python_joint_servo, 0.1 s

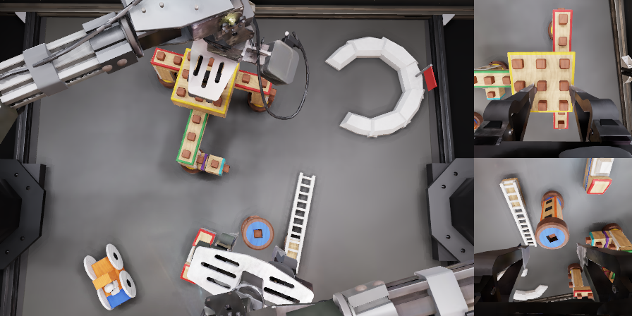R joints 15 27 -24 -13 96 -53, -52 -28 181, 23 -9 -97, 36 93 0, 55. L joints 26 32 -28 5 90 39, 234 43 153, 5 10 -99, 96 -27 2, 45. Camera 3 0 712, 14 0 -99, 0 -100 0
right.servo_j([0.257, 0.478, -0.421, -0.228, 1.680, -0.932])
right.gripper.move(0.055)
left.servo_j([0.448, 0.560, -0.497, 0.094, 1.578, 0.679])
left.gripper.move(0.045)

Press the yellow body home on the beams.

right.gripper.move(0.056)
left.servo_j([0.444, 0.630, -0.522, 0.097, 1.612, 0.676])
left.gripper.move(0.000)
